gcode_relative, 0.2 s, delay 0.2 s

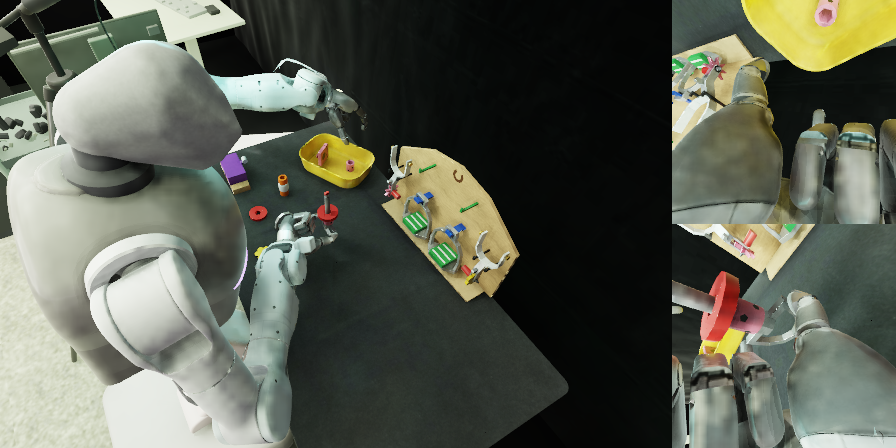R 407 38 99, 100 1 -7, 0 -100 -9, 65, tips -58 -60 202, -56 -139 201, -27 -79 96, -7 -82 91, 12 -87 82. L 637 276 157, 11 -22 -97, 93 37 2, 75, tips -61 53 197, -61 141 197, -26 79 97, -7 82 92, 11 86 82. Camera 86 -554 926, 32 54 -78, 86 -51 0

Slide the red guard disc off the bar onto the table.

T1 G91 G1 X0.0 Y0.0 Z0.0 A0.0 B0.0 C0.0 S21.4
T2 G91 G1 X-9.8 Y-27.2 Z1.0 A-0.9 B-0.7 C-5.8 S77.7
